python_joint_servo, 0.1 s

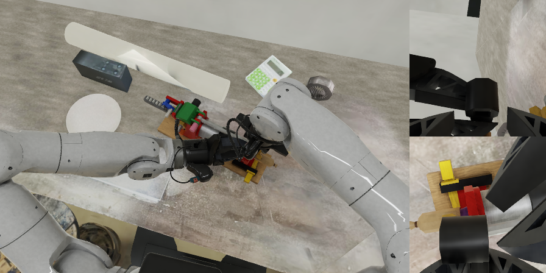R joints 49 -58 -35 -97 33 -13 77, 417 -102 252, 12 4 -99, 43 90 9, 10. L joints 133 50 -121 -129 -19 -6 27, 384 -67 258, 36 -91 -19, -18 14 -97, 45. Camera 105 -29 965, 38 9 -92, 23 -97 0
right.servo_j([0.861, -1.021, -0.619, -1.697, 0.575, -0.231, 1.341])
right.gripper.move(0.010)
left.servo_j([2.315, 0.866, -2.111, -2.248, -0.337, -0.105, 0.464])
left.gripper.move(0.045)

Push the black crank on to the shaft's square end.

right.gripper.move(0.000)
left.servo_j([2.370, 0.934, -2.181, -2.214, -0.373, -0.068, 0.452])
left.gripper.move(0.039)
